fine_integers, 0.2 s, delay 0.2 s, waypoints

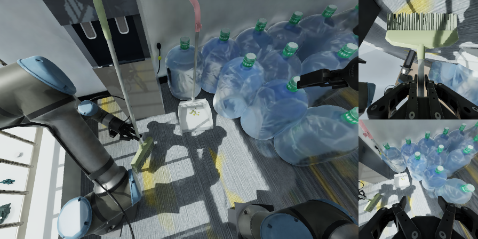R 381 -375 726, 49 1 -87, 2 -100 0, 88. L 376 264 261, -36 -88 -32, 91 -25 -34, 23. Camera 75 -31 1065, 47 7 -88, 7 -100 -5
38076,-37455,72650,-30351,-229,-7944,8760,37555,26412,26081,15988,15570,-14787,2314

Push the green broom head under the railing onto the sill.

38077,-37455,72653,-30351,-229,-7945,8760,37105,26659,26993,16038,15632,-14706,34
